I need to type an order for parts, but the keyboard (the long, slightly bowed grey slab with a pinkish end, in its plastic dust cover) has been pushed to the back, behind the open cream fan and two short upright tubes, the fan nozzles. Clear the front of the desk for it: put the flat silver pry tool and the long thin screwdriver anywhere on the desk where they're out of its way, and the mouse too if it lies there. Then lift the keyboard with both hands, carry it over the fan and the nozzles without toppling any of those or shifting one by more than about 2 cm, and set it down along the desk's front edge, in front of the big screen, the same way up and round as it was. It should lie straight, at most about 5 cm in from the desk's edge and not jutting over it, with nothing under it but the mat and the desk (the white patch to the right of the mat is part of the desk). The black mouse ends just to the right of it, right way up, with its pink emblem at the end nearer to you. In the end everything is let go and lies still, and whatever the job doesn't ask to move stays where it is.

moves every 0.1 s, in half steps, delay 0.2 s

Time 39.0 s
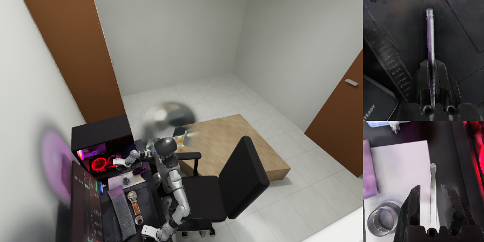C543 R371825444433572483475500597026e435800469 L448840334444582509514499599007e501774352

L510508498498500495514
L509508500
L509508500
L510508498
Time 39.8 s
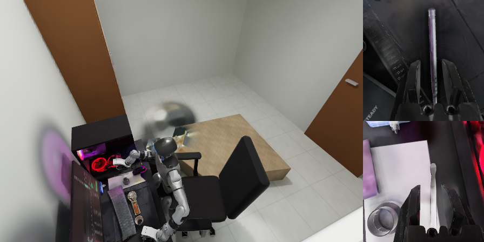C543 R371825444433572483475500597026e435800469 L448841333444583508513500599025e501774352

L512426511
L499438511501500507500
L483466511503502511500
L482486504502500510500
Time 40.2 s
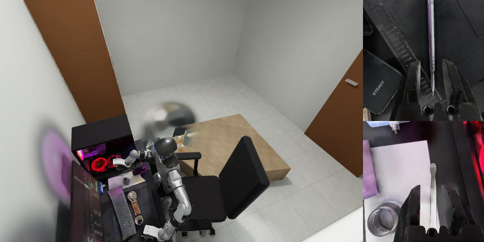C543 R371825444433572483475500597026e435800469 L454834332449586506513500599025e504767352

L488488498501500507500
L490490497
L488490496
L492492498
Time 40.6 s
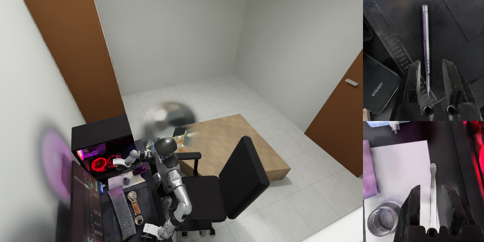C543 R371825444433572483475500597026e435800469 L453833334447584508513499599025e504764352

L494494499
L497496501
L500498500
hold
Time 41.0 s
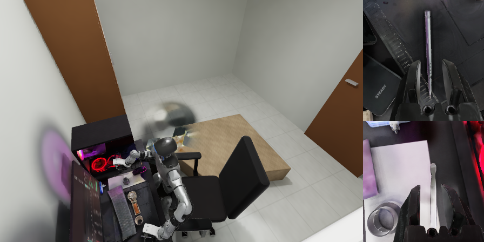C543 R371825444433572483475500597026e435800469 L452832333445583507513500599025e504764352

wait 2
R501500489496496498500e496498498
R500504462491486495500e488494496
R502508422485472490500e476486494
R509514392481458485500e466478491
R521520378477450479500e460470490
R528524381477450475500e456466489
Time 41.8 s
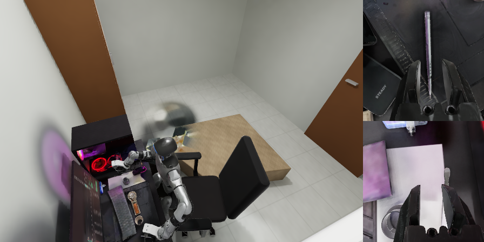C543 R370825436437573472465506594026e432798468 L452831333445583508513500599025e504764352

R531524397478454473500e456460489
R525522421480462474500e459458488
R516516447483472476500e463456490
R504510471486482479500e467458490
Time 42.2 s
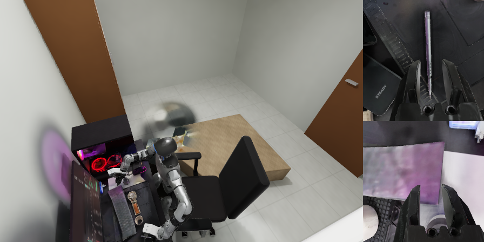C543 R374827416459574447441523578026e424792466 L452831333445583508513500599025e504764352

R495504488488490485500e475464492
R490500497489494490500e482472495
R488496501492498494500e488480496
R493496501e493490496
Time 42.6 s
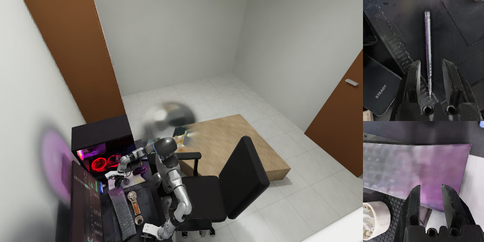C543 R374829411474574438436534568026e419785464 L452831333445583508513500599025e504764352

R496494498
R497492496
R496492498
R496492498
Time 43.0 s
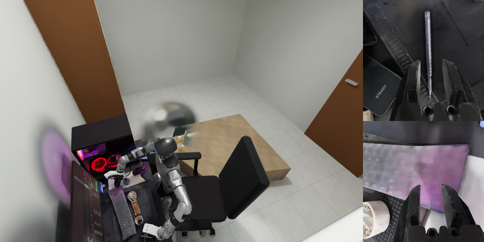C543 R374829412476573437436537567026e418783464 L452831333445583508513500599025e504764352

R496492498
R497494496
R497494496
R496496498
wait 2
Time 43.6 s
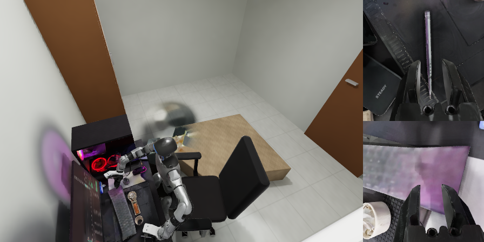C543 R373828412475573436436537567026e418783464 L452831333445583508513500599025e504764352

hold
hold
R501500498500500500507 L474490511501504494510
R501500498500500500507 L450480523501510489510
L458486524501510489505
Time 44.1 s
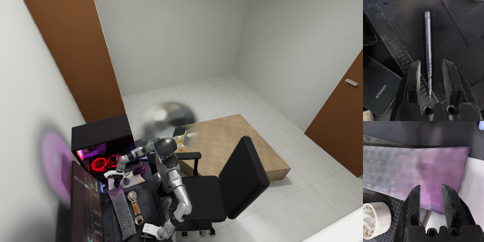C543 R373828412475573436436538567027e417783464 L451831333445583508513500599028e504764352

R500500500502500501507 L462492525505506487515
R500500500502500501507 L450488526507502490514
L435480529509502491507
R502500501500500500508 L438484524514490494512
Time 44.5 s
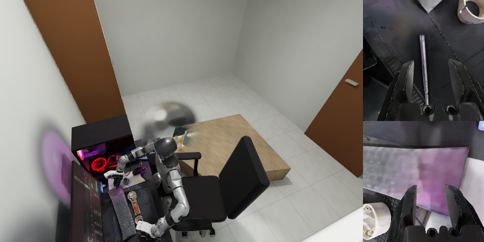C543 R373828412475573436436537567036e417783464 L441827337449585512517497598045e500767351

R501500498500500500507 L436488519522480498512
L459496510516480499507
R501502503501500498507 L461494505515478506508
R501502503500500500507 L460492504518474509507
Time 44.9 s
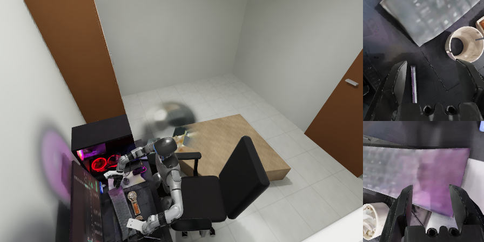C543 R373828411475573436436537567045e417783464 L430824342449584517512487598060e491772350

R500502500500500500511 L455492504522468514508
R500500500500500500508 L459490501521466516505
R499500502500500500511 L462492499520466517507
R500500500500500500507 L464492499519466519505
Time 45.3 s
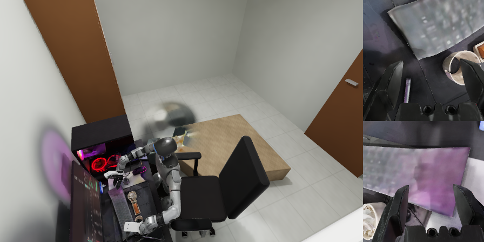C543 R373828411475573436436537567056e417783464 L424825341443580516495477597070e488776350

R500500500500500500510 L467492499519466519506
R499500502500500500508 L468490497518470521500
L474488498512480515500
R500500500500500500507 L477490497511482514500
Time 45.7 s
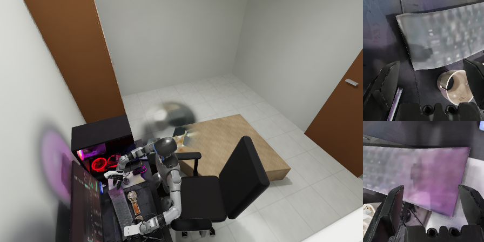C543 R373828411475573436436537567069e417783464 L420826341434574512477464590077e489780351

R500500500500500500507 L478490500509482514500
L478492502511480514500
L481490502507486513500
R500500500500500500507 L478488502509488514506
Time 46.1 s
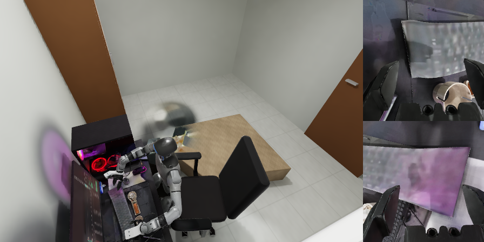C543 R373828411475573436436537567077e417783464 L418827339428569507467457584078e490783353

R500500500500500500507 L478490502510486512506
L483492502509488509500
L487490504503494506500
L488490505
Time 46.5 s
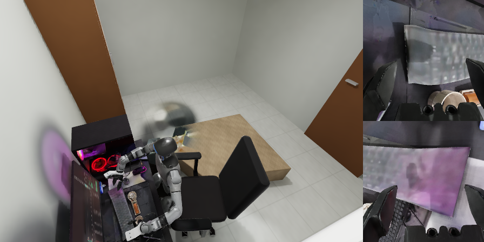C543 R373828411475573436436537567083e417783464 L416827339424565503461451578083e490785354

L489492508
L490492511
L491492509
L492492507
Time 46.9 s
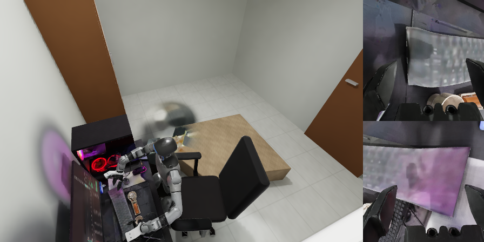C543 R373828411475573436436537567083e417783464 L416827338423564502460450577084e490786354

L495496504
L496496503
hold
hold
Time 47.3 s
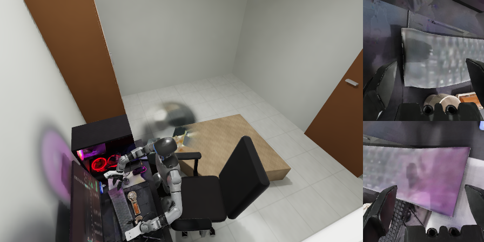C543 R373828411475573436436537567083e417783464 L415826339423563503461449577084e490786354

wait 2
R492520498 L491516500
R485538494 L483532498
R483552498 L489548494
R488556505 L499556493
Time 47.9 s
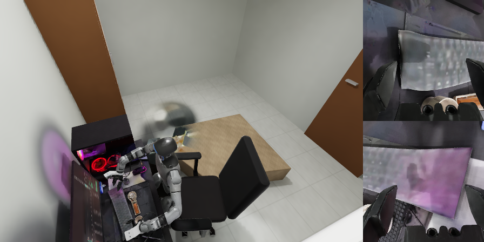C543 R373829410476572435436539567083e417782462 L413826340422562503462448576084e489787354

R495542504 L501542498
R501528503 L499526502
R508514493 L495514513
R514508482 L490508524
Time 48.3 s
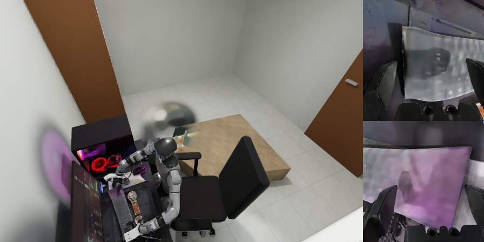C543 R371837410475572435437539567083e417782455 L412833340422562503461448576084e486790356

R519506476 L488504528
R522504471 L488504528
R515492476 L487492520
R512482477497496496500 L486480518
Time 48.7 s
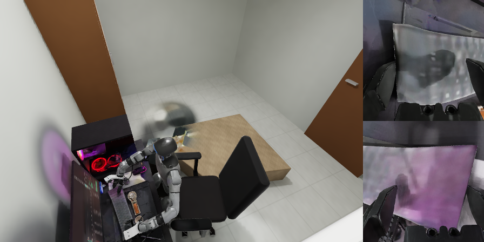C543 R371838408473573437436536568084e418783454 L410835342423563501460450577084e485791357

R510450476495494497500 L486448518504506505500
R508418472492494498500 L484416514505506507500
R508396471491492500500 L482392513504504509500
R512398472492494498500 L484390514504504509500
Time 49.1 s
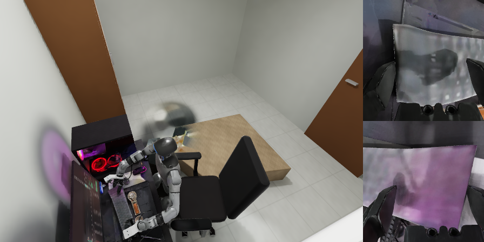C543 R372835408473575440438534570084e417783456 L410832343425566500458452577084e485790356

R512428472492494498500 L487426516503506506500
R514458473492494498500 L487458516503506506500
R513480475492492498500 L489480517505506507500e494506503
R512482472489492499500 L487482516504506509500e495508504
